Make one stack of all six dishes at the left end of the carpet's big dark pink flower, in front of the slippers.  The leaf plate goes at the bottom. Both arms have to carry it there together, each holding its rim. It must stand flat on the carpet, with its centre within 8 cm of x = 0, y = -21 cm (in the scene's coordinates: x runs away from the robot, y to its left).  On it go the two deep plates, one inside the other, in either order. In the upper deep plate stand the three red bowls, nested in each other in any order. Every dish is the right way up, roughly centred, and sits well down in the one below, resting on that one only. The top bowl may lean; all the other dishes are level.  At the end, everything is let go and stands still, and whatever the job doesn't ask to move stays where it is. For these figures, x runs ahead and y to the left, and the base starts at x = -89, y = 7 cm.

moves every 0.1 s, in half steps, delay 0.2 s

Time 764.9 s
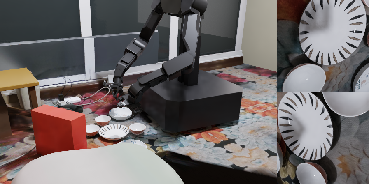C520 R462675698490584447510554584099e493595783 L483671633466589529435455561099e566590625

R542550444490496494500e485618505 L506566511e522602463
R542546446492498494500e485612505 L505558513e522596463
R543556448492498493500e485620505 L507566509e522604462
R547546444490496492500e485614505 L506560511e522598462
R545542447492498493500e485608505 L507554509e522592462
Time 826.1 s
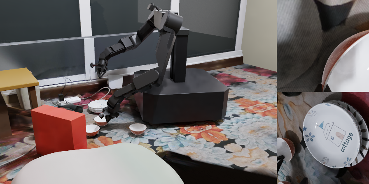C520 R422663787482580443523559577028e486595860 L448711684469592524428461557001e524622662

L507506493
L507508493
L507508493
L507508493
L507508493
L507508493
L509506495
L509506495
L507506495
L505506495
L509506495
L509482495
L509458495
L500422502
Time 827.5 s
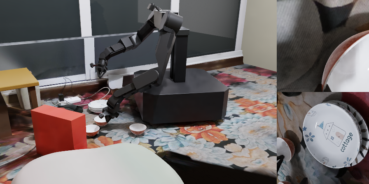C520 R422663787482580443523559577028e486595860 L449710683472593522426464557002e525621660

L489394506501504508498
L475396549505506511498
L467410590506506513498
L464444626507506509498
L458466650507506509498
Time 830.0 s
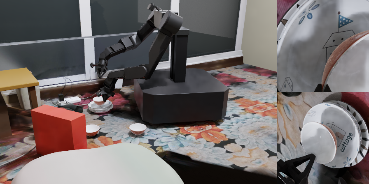C520 R422663787482580443523559577028e486595860 L436698747470593522427463558001e508626701

L496494501
L496494501
L498496502
L498496502
Le495498495
Le493498495
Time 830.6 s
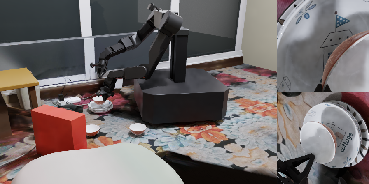C520 R422663787482580443523559577028e486595860 L435697748470593523428462558001e508626701

L499502496
L499502494
L501502496
L501504496
L500504498
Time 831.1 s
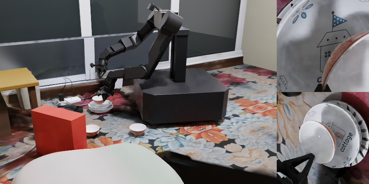C520 R422663787482580443523559577028e486595860 L434697748469592523427461557001e507625700

L503504496
L507514497496502497499
L510526497
L510536499
L515546496497500495498
L514538500497502495498
L511526508
L505514507
L505510507e484492498
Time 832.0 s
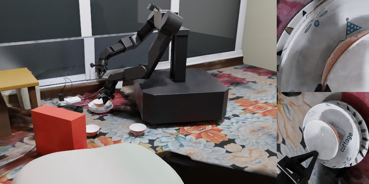C520 R422663787482580443523559577028e486595860 L436703746469593522427462557001e506625701

L505506507500500498528e486492496
L501506494494504499529
L505506491496502497520
L509508491
L516498488
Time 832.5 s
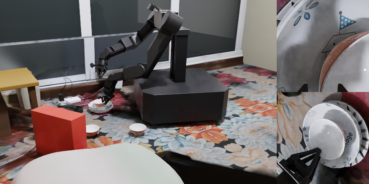C520 R422663787482580443523559577028e486595860 L435703749469592523427461557029e505624700

L521484483
L521450481
L531430482500500500500
L522438449501492504500
L516458413503484505500e545512426
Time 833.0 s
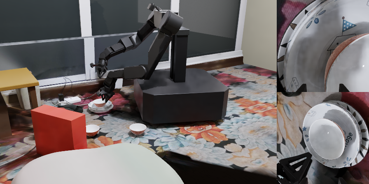C520 R422663787482580443523559577028e486595860 L438693743471594520425465557029e508625694

L522488372502474498500e554510419
L521502353498474500500
L523504366500474498500
L526504374501474496500
L522502372500472498505
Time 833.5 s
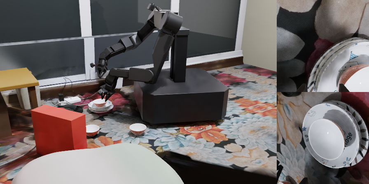C520 R423663788482580443524559577028e486595860 L439685713465592515417462540029e519626676

L523502368500472498505
L527504366500474498505
L527506366501474496500
L527506366501472496500
L527508368501472496500
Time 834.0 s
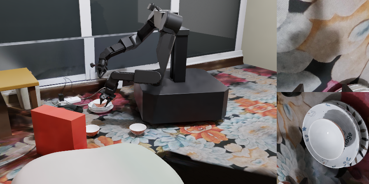C520 R423663788482580443524559577028e486595860 L441682681460592507410460519035e528624664

L526528374501474494500
L528548377501476492500
L517580422501482490500
L502598458501490492500
L500590488501496490500
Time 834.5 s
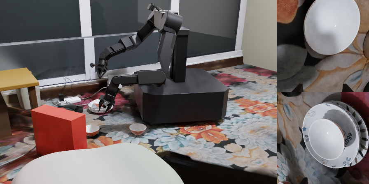C520 R422663787482580443524559577028e486595860 L442686656458591500409458504035e531622658

L509578505502498488500
L515550510501500490500
L517530507501500492500
L512516504
L511516506
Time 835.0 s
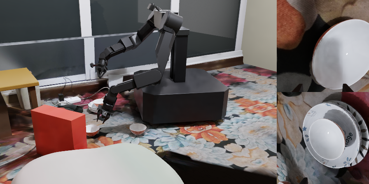C520 R422663787482580443523559577028e486595860 L440696653460591499409460501035e526621659

L511516506
L511516506
L511516506
L511516506
L509512505
L505508505
L504506503
L504506503
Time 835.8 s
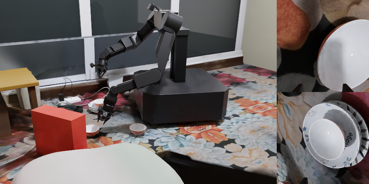C520 R422663787482580443523559577028e486595860 L441698653461592499408461501035e526621659

L504506503
L504506503
L504506503
L502504502
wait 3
L493518503
L485536508
L484552510
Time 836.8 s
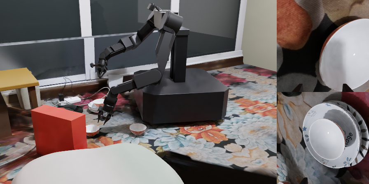C520 R422663787482580443523559577028e486595860 L440699654460592499408460502035e524621660

L487558504
L499550496501498494500
L509540493501496492500
L509522493501498496465
L507508497501498496465
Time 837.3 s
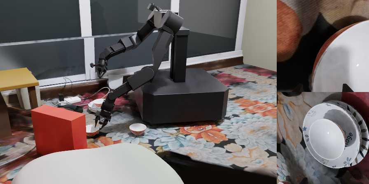C520 R422663787482580443523559577028e486595860 L436709655460592500408460502035e515619664

L500500498498500500480
L496498497
L496498499
hold
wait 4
L498476500
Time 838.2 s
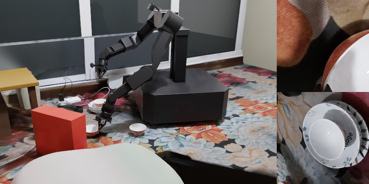C520 R422663787482580443523559577028e486595860 L437711655462592500408462501003e515619664

L498450500
L488414498501500506497
L488390482499500508497
L478386509498506512497
L477398547500512512497
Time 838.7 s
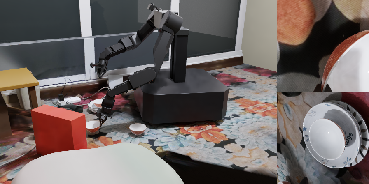C520 R422663787482580443523559577028e486595860 L439700657467594500406467502003e519620663

L482440598503520510497
L486474627503526508497
L497496649504528503497
L499498645504528501497
L497494635502526502497
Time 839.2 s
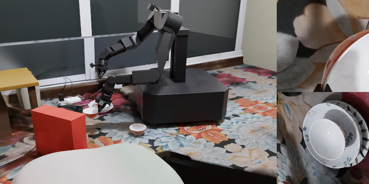C520 R422663787482580443523559577028e486595860 L436687681463593506409463519003e522623666

L495494629502526502497
L496494637504528503497
L496494637502528502497
L491488634502526502497
L485484633502526502497
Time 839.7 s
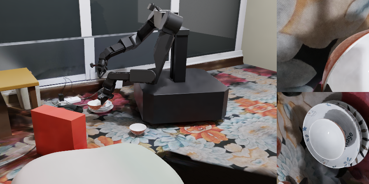C520 R422663787482580443523559577028e486595860 L437688714466593514415463539003e516626679

L485488629502526502497
L492498624500524500497
L499516605500520498497
L498528587500518498497
L499536536498508498497
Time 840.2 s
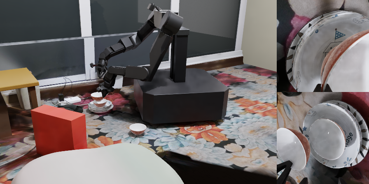C520 R422663787482580443523559577028e486595860 L435686744468592522426461554003e509625691

L500538500
L498524486
L500514488
L495504491
L495500493
